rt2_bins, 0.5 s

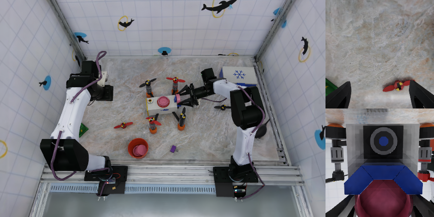R 355 -47 116, -13 94 -32, -99 -14 -1, 54. L 316 307 208, 41 1 -91, 1 -100 -1, 63. Camera -172 14 950, 49 2 -87, 1 -100 -2

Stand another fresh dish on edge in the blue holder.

0 128 128 131 131 127 128 67 120 109 126 132 132 103 82
